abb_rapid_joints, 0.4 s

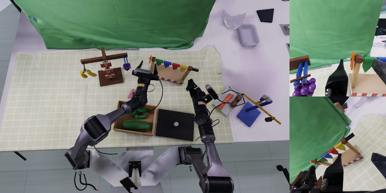R joints -7 63 -33 42 -6 0, 341 -320 218, 91 -6 -42, -34 -68 -65, 71. L joints -54 121 -87 -59 -44 49, 468 -84 209, 96 -26 -10, -26 -96 -1, 66. Camera 22 1 1045, 30 -7 -95, -4 -100 6
T_ROB_R: MoveAbsJ [-6.6,62.7,-33.0,41.5,-5.6,0.1], vmax, fine, tool0;
T_ROB_R: g_MoveTo 71.1;
T_ROB_L: MoveAbsJ [-53.9,121.3,-87.1,-59.3,-44.4,49.1], vmax, fine, tool0;
T_ROB_L: g_MoveTo 66.0;

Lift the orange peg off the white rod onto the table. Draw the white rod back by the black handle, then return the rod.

T_ROB_R: MoveAbsJ [-5.9,63.3,-33.3,42.6,-6.8,1.7], vmax, fine, tool0;
T_ROB_R: g_MoveTo 70.7;
T_ROB_L: MoveAbsJ [-53.8,121.5,-88.6,-59.1,-43.4,49.2], vmax, fine, tool0;
T_ROB_L: g_MoveTo 65.8;
